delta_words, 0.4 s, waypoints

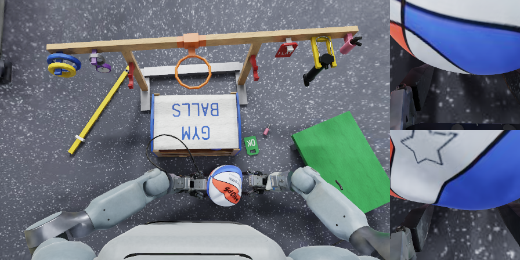R 182 1165 43, -70 71 0, 0 1 100, 70. L 59 1167 37, 70 71 0, 0 1 -100, 70. Camera 1213, -1 97 24, 100 1 0

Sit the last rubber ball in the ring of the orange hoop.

R left 3 up 41 tipaway 0 open 1 L right 3 up 42 tipright 1 open 1
